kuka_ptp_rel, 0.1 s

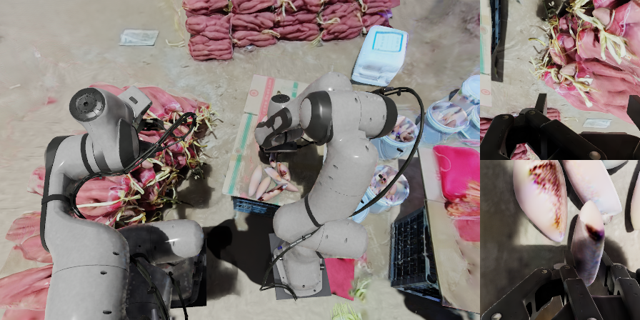R joints -20 24 22 -139 -17 150 17, 435 -188 27, -18 1 -98, 4 100 0, 30. L joints 3 -63 7 -161 4 126 6, 346 278 428, 46 1 -89, 1 100 2, 89. Camera -167 7 1138, 47 -3 -88, -7 -100 0

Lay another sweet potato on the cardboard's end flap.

R: PTP_REL {A1 1.40, A2 0.44, A3 -0.39, A4 2.81, A5 -0.31, A6 -0.47, A7 2.49}
R: GRIP(0.0)
